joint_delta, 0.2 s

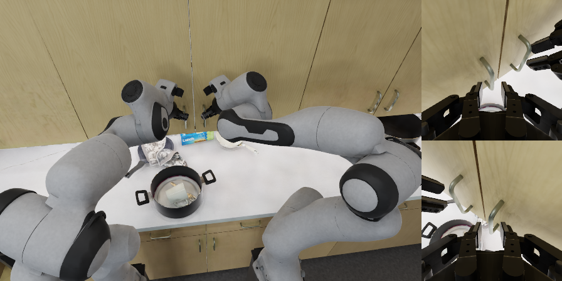R joints 41 -36 -17 -151 -4 155 -55, 451 -85 462, 52 38 -76, 59 -81 0, 28. L joints -4 -34 -27 -145 -37 152 -15, 444 23 469, 53 -37 -76, -58 -82 0, 28. Camera -373 10 1149, 70 -9 -71, -13 -99 0

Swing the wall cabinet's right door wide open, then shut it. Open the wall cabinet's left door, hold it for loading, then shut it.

R512531489510506518497499 L497556491512497538516500
